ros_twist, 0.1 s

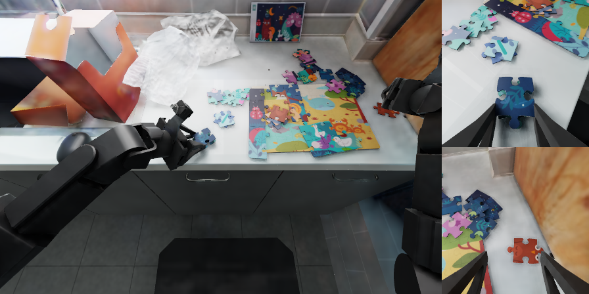R 564 -416 75, 74 -24 -63, -30 -95 1, 62. L 473 84 15, 44 -65 -62, -82 -57 0, 41. Base. Camera 219 25 430, 50 0 -87, -1 -100 0

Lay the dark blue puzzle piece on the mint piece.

right_twist: {linear: {x: 0.025, y: -0.028, z: 0.009}, angular: {x: -0.01, y: -0.21, z: -0.11}}
right_gripper: {position: 0.063}
left_twist: {linear: {x: 0.000, y: 0.000, z: 0.000}, angular: {x: 0.00, y: 0.00, z: 0.00}}
left_gripper: {position: 0.036}
cmd_vel: {linear: {x: 0.000, y: 0.000}, angular: {z: 0.00}}
